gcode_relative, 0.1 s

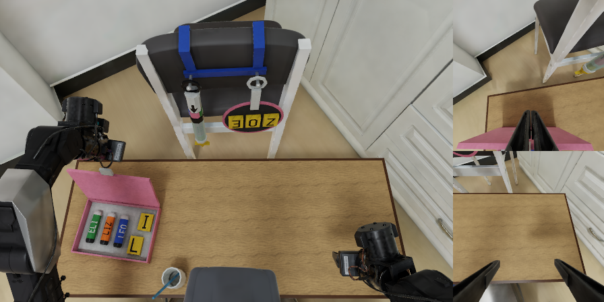R 240 -282 501, 34 1 -94, 2 -100 -1, 79. L 486 317 545, 36 -1 -93, -13 -99 -4, 3. Camera 160 -1 1276, 41 3 -91, 2 -100 -2

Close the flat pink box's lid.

T1 G91 G1 X0.0 Y0.0 Z0.0 A0.0 B0.0 C0.0 S79.6
T2 G91 G1 X-2.1 Y2.9 Z-0.3 A0.0 B0.6 C0.1 S2.3
